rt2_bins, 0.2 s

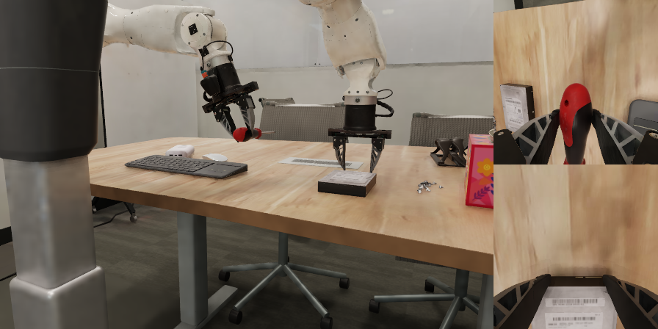R 470 -456 31, 1 1 -100, -6 -100 -1, 62. L 332 -216 121, -2 -37 -93, 6 93 -37, 33. Camera -467 -572 205, 90 39 -18, 40 -92 0

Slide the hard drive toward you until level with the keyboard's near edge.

0 134 126 132 125 115 128 63 127 109 120 128 128 128 255
